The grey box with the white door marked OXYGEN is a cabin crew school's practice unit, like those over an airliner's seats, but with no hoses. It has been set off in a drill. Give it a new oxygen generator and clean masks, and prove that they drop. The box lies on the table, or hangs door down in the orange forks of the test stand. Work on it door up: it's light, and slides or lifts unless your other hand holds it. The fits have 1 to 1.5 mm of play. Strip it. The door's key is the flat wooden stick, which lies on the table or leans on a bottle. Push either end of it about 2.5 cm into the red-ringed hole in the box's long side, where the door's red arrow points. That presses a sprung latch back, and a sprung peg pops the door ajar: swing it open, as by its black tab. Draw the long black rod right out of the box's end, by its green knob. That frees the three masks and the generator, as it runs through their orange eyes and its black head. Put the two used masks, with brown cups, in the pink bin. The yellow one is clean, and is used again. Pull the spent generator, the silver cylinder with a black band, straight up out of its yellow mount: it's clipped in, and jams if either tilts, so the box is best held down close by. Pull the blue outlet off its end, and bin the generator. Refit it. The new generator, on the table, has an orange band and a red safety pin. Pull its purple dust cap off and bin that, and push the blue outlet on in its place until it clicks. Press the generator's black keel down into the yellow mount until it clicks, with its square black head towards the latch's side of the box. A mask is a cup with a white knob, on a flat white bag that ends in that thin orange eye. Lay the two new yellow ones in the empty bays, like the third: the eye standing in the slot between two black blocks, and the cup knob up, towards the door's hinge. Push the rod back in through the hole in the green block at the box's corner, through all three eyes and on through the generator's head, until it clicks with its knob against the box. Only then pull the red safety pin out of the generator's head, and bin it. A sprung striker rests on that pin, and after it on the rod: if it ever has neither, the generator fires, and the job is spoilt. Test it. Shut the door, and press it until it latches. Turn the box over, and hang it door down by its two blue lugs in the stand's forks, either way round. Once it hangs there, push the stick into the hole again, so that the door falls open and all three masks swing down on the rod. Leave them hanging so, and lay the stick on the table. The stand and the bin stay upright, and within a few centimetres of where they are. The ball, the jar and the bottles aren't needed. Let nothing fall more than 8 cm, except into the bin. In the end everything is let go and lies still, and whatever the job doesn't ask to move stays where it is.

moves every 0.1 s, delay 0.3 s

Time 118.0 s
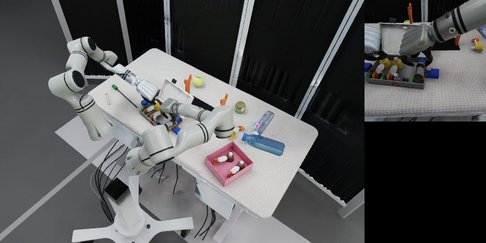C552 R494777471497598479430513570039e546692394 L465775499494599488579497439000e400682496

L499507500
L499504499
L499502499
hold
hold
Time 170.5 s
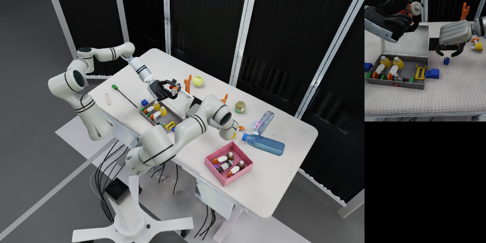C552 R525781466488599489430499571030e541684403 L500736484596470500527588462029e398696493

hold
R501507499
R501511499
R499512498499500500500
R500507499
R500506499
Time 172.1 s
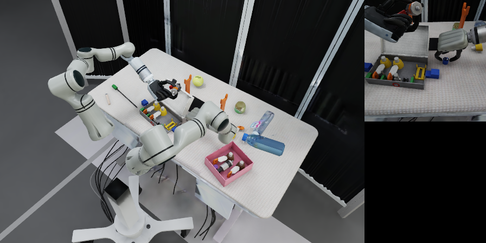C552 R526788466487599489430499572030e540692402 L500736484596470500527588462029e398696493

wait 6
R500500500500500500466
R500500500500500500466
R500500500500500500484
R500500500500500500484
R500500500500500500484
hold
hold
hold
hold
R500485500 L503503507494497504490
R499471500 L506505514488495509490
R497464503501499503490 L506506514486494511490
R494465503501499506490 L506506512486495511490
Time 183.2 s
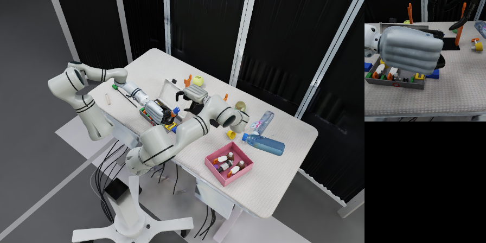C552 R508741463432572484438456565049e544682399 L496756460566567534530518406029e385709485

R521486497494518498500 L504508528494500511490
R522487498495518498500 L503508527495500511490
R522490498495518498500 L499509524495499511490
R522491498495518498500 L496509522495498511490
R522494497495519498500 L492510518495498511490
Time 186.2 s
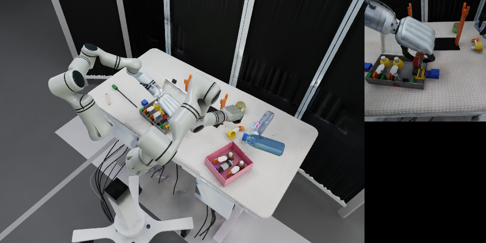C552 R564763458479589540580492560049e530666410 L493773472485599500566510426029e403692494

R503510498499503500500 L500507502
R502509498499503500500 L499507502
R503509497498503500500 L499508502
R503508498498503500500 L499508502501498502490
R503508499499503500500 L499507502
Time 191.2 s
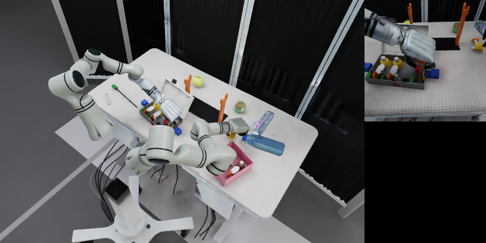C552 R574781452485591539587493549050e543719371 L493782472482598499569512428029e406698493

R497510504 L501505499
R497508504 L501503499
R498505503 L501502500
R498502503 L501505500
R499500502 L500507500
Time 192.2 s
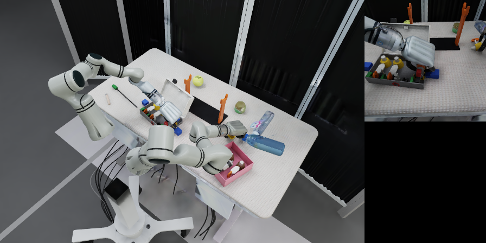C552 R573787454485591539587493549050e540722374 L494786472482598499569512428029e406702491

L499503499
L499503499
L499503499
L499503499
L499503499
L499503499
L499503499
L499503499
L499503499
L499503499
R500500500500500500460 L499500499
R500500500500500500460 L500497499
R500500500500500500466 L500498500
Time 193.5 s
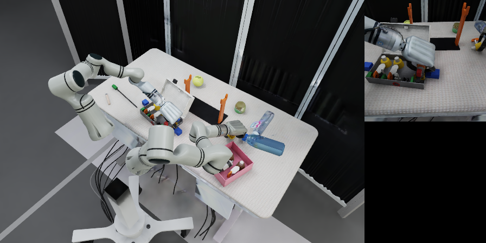C552 R573787455485591539587493550050e540722374 L494786472483598499569511428029e406702491

R500500500500500500466 L501496500
R500500500500500500467 L501493500
L501494500
L502497500
L502498499
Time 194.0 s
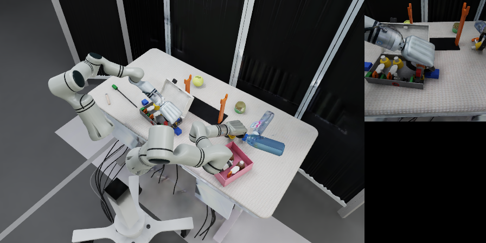C552 R573787455485591539587493550040e540722374 L493786472482598499569512428029e406702491

L502499499
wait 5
L501502500
L500505500
L500507500
L500505500
L500502500
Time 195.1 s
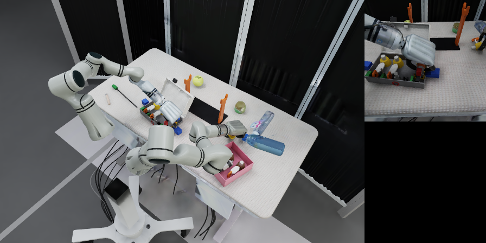C552 R573787455485591539587493550040e540722374 L494785472482598499569512428029e406701491

L499502500
L498502500
L498502500
L499502500
L499501500
L498502500
L498502500
L498501500
L498502500
L499502500
L498502500
L498502500
R499485499 L498501500500500500520
R499470499 L498501500500500500520
R502468500 L499502500500500500516
R494472495501496501490 L499502500500500500506
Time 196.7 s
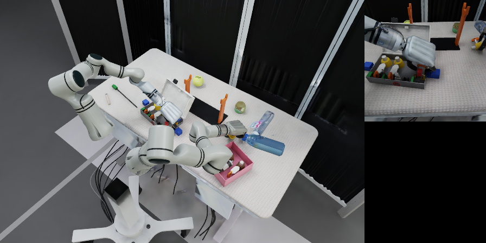C552 R572786455485591539586493550039e541721373 L494786472483598499569511428029e406703491

R484473491501491503490 L498502500
R484480488501490503490 L498487500
R485486489501491502490 L498471500
R484489489501491502490 L500463502
R491494493500495501490 L500478504
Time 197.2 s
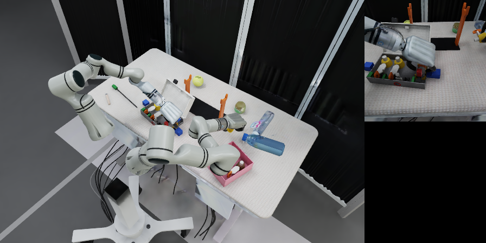C552 R567771453479590539582494558039e546715368 L494786472483598498569511429037e406702491

R486493493500493502490 L495479501505503497500
R475489493501488503490 L488473496507506495500
R482492494500491502490 L490479498505505497500
R481493496500491502490 L488486500507505495500
R472489498500488503490 L483487496510508493500
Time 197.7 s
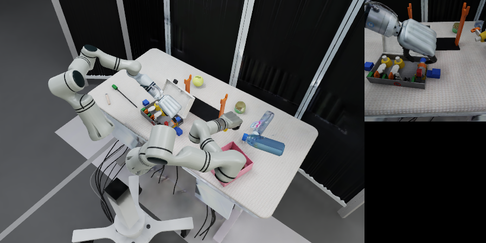C552 R559765450470588537572495569039e549710359 L493772471485599502567512427037e402693494

R478492498500490502490 L485491495507506495500
R479493500500491502490 L486491498508505495500
R472491502500489503490 L484489497510507493500
R473492503500490503490 L485491496508506494500
R475492505500491502490 L486492497507505494500
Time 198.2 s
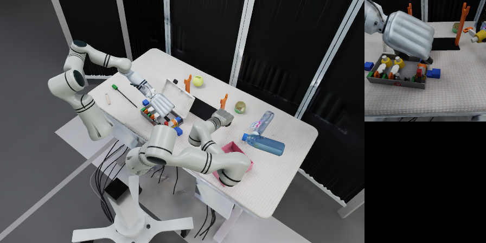C552 R547761449460586532558497581039e551704354 L486765469496599516560516421037e392687494

R470491508501490502490 L485491496509507493500
R471491508501490502490 L485493496507506495500
R472494508500490502490 L485494496507506495500
R469495510500489502490 L483493495509507494500
R470495509500490502490 L484494494508506495500
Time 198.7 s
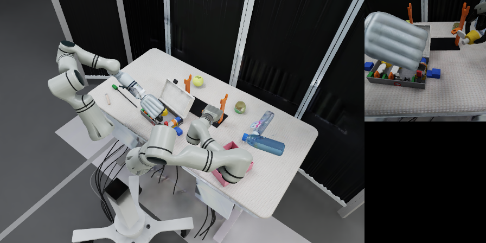C552 R533757452451584524543499590039e553700355 L479760466510594531552521417037e380686491

R470497509499491503490 L485495495508506494500
R467498510499490503490 L484496495509508493500
R470498509499490502490 L484498495507506495500
R471500508499490502490 L485498494507506495500
R468502509499490503490 L484497494508507494500
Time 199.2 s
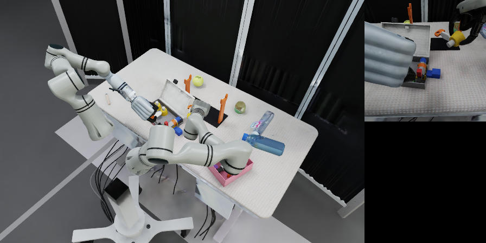C552 R520755456445582516529501596039e554698361 L473756464524587542545529416037e370687486

R470502507499491503490 L485499494506506495500
R470503507499490503490 L485500494507506495500
R468504507499489503490 L484500493509507493500
R470504506499491503490 L485500493507506495500
R470505505499491503490 L485501494506506495500
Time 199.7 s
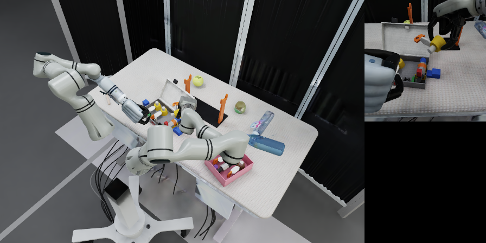C552 R503755461439579504510503599039e553698371 L464755462540576551537538415037e358690475

R467507505499489503490 L484501494508508493500
R469506504499490503490 L485503494506505495500
R470507504498490503490 L485503494506505495500
R470509503498490503490 L485503495508506494500
R471508502499490503490 L485504495506505495500
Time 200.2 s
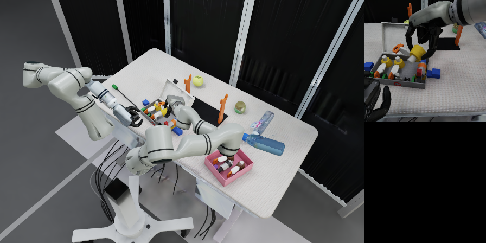C552 R487757465435576491492505600039e551699380 L457755459556561556531547417037e350693464

R483504501499494502490 L491503497503503498500
R487504501499496501490 L498505501501502499500
R487505501499495501490 L503505504502502498500
R486505500499495502490 L504505504502501498500
R488503500500496502490 L503504502502501499500
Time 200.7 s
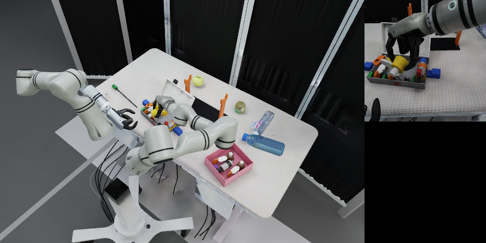C552 R475761466434572480478506597039e548699388 L451756456566550556528553420037e346695455

R490503500500497501490 L501504502
R492503500500497500490 L501504502501502499500
R493503500500497500490 L501504502
R493503500499497501490 L502503501500501499500
R493502500 L502502500501501499500
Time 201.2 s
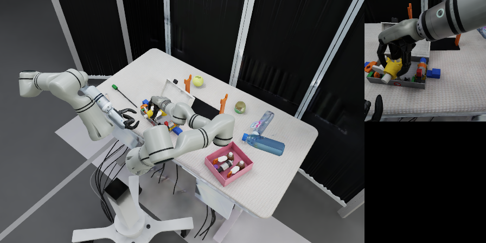C552 R469763467434571475471506595039e546700391 L453758459568547557528556422037e347698456

R495501500 L501502500
R498501499
hold
hold
hold
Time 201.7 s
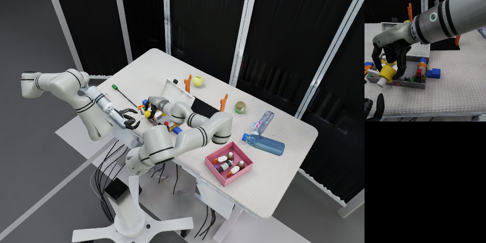C552 R466764467434570472468507594039e545700393 L454759460569545556527556422037e348700456

L502503500503499495491
L504505502506497490491
L505508504505496491500
L507507505503496493500
L506504504502498495500
L504503503
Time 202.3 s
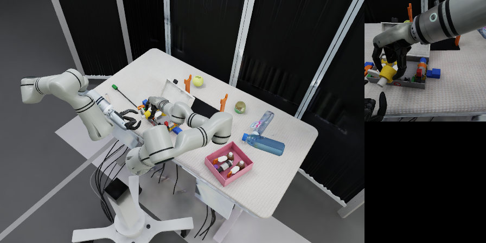C552 R466764467434570473468507594039e545700393 L455761460572535560533559426035e348704452

L504502504
L506502505
L506502505
L505502506
L503501504
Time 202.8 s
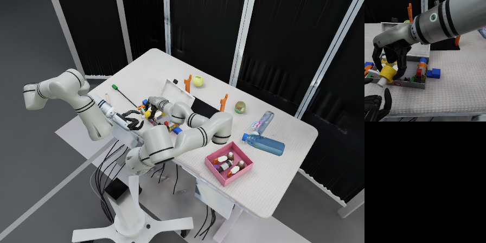C552 R466764467434570473468507594039e545700393 L457763462573529562538558428035e350709448

L501500502
hold
hold
hold
L500500501500499500468
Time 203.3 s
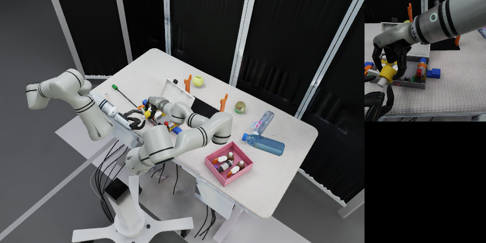C552 R466764467434570473468507594039e545700393 L459764463573529562538558428035e351710450

L500500501500499500468
L500499500500500500490
L500499500500500500490
L500500500500500500490
hold
hold
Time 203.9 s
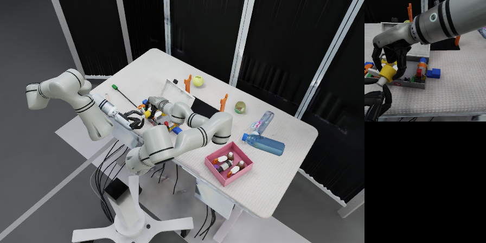C552 R466764467434570473468507594039e545700393 L459764464572529563539558429015e351711450

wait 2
R500500500500499500525
R500500500500499500525
R500500500500500500520
R499500500500500500506
hold
R498499500
R498499500
hold
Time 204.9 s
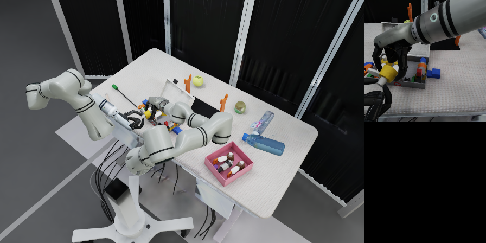C552 R466764467434570472468507594051e545699393 L459764464572529563539558429015e351710450

R498499500
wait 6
R510489504
R520479508500501501500
R526476511
R525481507500509501500 L502494502495495504490
R523485503500516502500 L504489505491490508490
R522491500499516503500 L505486506491490509490
R520495500499514502500 L504487506491490509490
R518498499500514502500 L505486507491489508490
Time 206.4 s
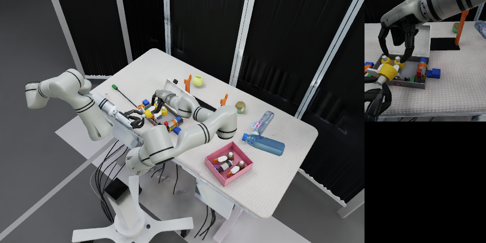C552 R474755470432569476472506596051e548690391 L459763464569534564540557428015e351710450

R517499498500514502500 L506487508491489508490
R519501497499514502500 L507487511492489508490
R518501497499513502500 L508486513492489508490
R519504496500513502500 L509486515492489507490
R519507494500513502500 L510487516492489506490
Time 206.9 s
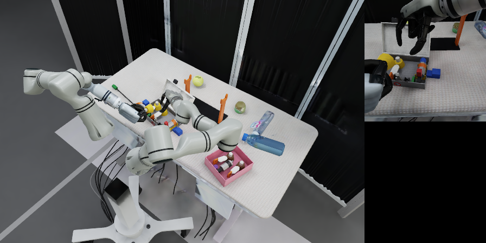C552 R484752469424565496500506600051e550698383 L462756469544560567548547426015e351697462

R519511493499514503500 L510488517492489506490
R519512493499513503500 L511488518492489505490
R519515491499513502500 L513489520492488505490
R519517490499513502500 L513491522491487505490
R518519489499513502500 L514492523492488504490e525478514
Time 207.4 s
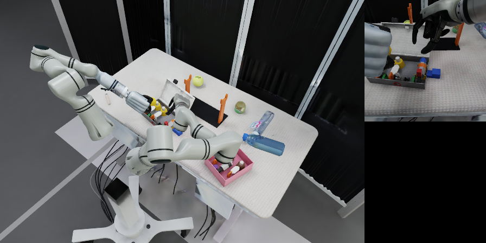C552 R493755467422562513522507597051e549707376 L467750476520577561560540430015e360681479

R519520489499513502500 L514494521490487503490e523484511
R518522488499513502500 L515496520490487502490
R519524487500514502500 L514498519489486502490
R516527489499513502500 L514500517489486502490
R512529491499511502500 L514502515489487502490
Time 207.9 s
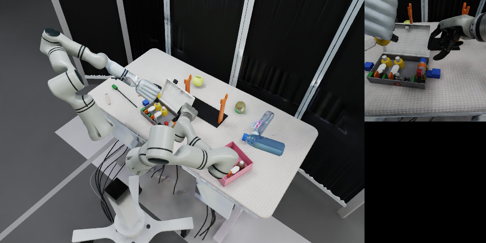C552 R502763462425559530543509590051e544718367 L473746486500588547573532439015e373668487

R505531495499508502500 L514504513489487501490
R500534498499506501500 L514506510488487500490
R498520500 L513509506488487499490
R499506499 L512511503487487499490
Re506495503 L511513499487487499490
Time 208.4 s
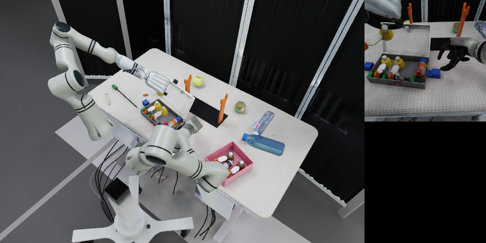C552 R508777459430557544560512579051e536728359 L480747494488596525586522454015e384664491

Re507494504 L511514498487487499490
L509516495486488499490
L509517493486488499490
L508518489486489498490
L508518487486489498490
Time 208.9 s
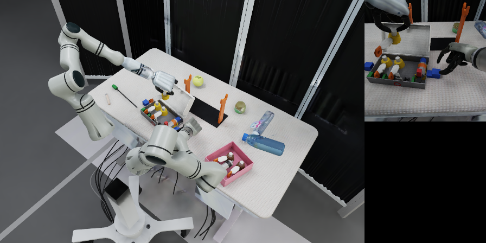C552 R507780459431557545561512578051e534729360 L486752495487599501595513470015e391665494

L506520485484489498490
Re505495504 L506520486485490498490
Re506495505 L504513491491493499490e504512501
L503511495496496499490e505508501
L501513498499498499490
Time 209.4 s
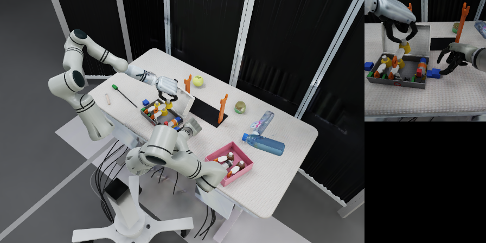C552 R507780459431557545561512578051e535729360 L490762489494595471599503489015e395675495

L500515497498499500490
L500512498498499500490
L500509498498499500490
L501508498
Re504496504 L501508499498499500490
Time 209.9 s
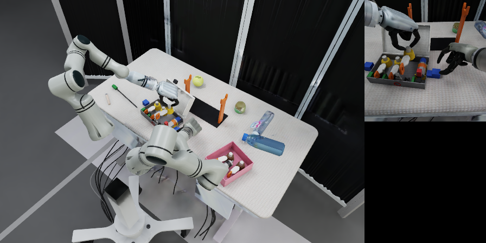C552 R507780459431557545561512579051e536728361 L491768486497593463600501495015e396682495

Re505495505 L500508498
L500508499499499500490
L500504499
hold
hold
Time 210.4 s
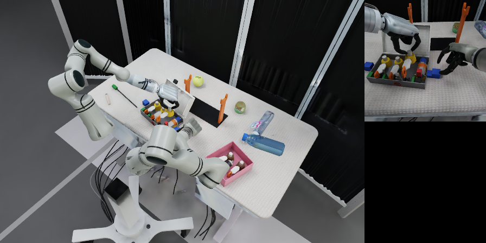C552 R507781459431557545561512578051e537727362 L492772486498592461600501497015e396687495

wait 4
L500508500
L501513499
L501514498499501501490
L501507499
L501506500
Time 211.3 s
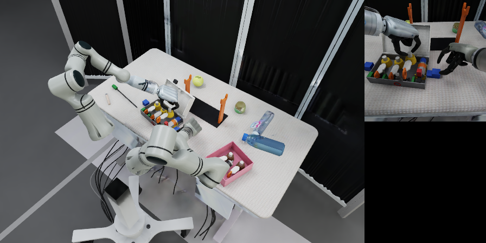C552 R507781458431557545561512579051e537727362 L492774486498592461600501497015e396688495

L501507500
L500508500
L501507500
L501507500
L501506499
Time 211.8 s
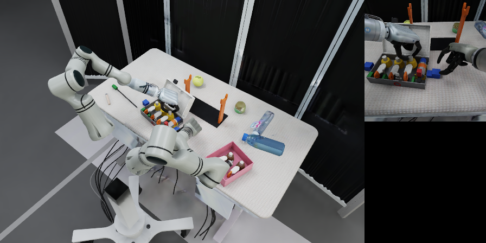C552 R507781458431557545561512579051e537727362 L492779485497592460600502496015e395694493

L500503499
hold
hold
hold
R498507501500499500489
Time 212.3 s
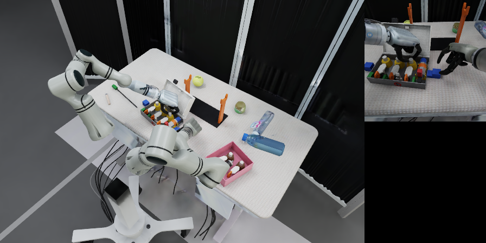C552 R507781458431557545561512579052e537727362 L492782485497592460600502496015e395698492

R497512502500499500489
R496512502
R497506501
R498505501
R498507502
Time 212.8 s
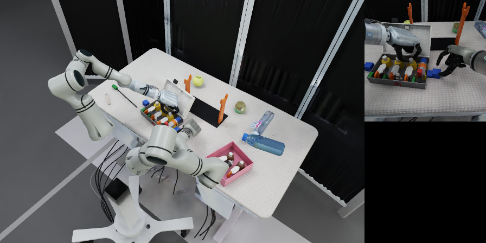C552 R507783459431557544560512579048e536727363 L492782485497592460600502496015e395698492

R497508502e500499506
R497507502e501498507
R498506502
R499505501
R498502501
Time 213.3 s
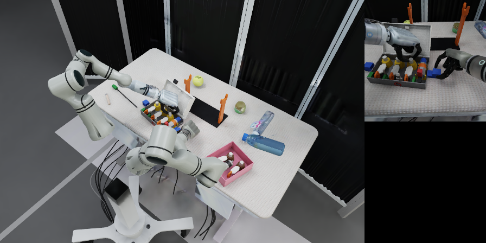C552 R505787460430556544560513579047e535729364 L492782485497592460600502496015e395698492

hold
hold
hold
R500500501500500500460
R500500500500500500460
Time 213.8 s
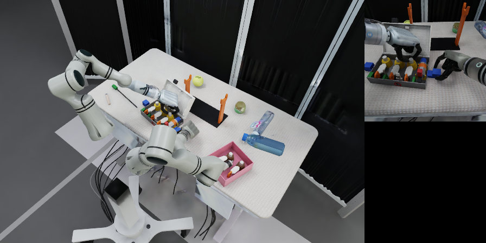C552 R505788460430557544560512579047e535729365 L492782485497592460600502496015e395698492

R500500500500500500479
R500500500500500500479
R500500500500500500479
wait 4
L500500500500500500523
L500500500500500500523
L500500500500500500512
hold
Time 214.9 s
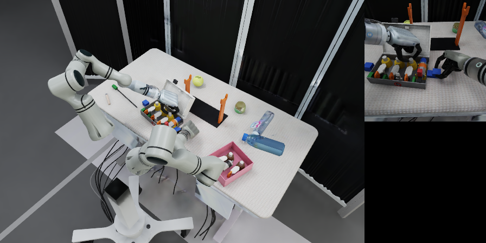C552 R505788460431557544560512579027e535729365 L492782485497592460600502496015e395698492

hold
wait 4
L497480502500499500500
L494459504
L484469515502495499500
L474491522502492499500
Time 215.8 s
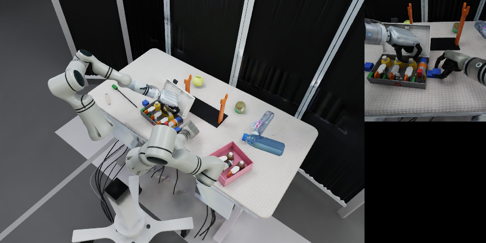C552 R504788460431557544560512579027e535729365 L491781485497591460600502497026e394697492

L467503521501492500500
L470501521501492500500
L470501520501492500500
L471501520501492499500
L470501520501492499500
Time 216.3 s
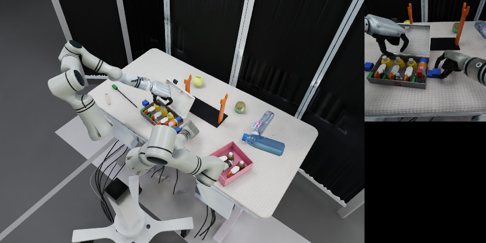C552 R504788460431557544560512579027e535729365 L481772493502592461600501507026e385687492

L470501520500492499500
L471501519500492499500
L471502520501492499500
L470502520501492500500
L471502520500492500500e478515474
